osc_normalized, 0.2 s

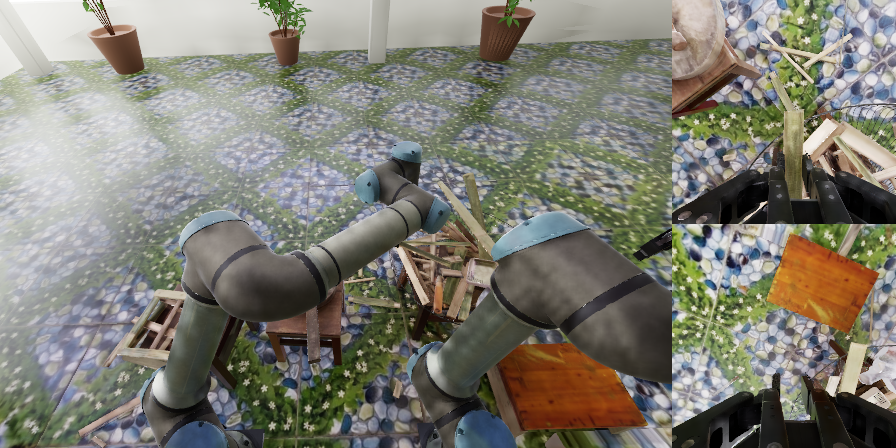R 359 -764 531, 16 7 -99, -35 94 1, 24. L 536 -202 402, -10 -3 -99, 76 -65 -6, 21. Camera -84 -8 1150, 69 0 -73, -3 -100 -3

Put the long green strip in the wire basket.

[0.000, 0.000, 0.000, 0.000, 0.000, 0.000, 0.43, -0.139, -0.250, 0.010, 0.049, -0.054, 0.438, 0.99]
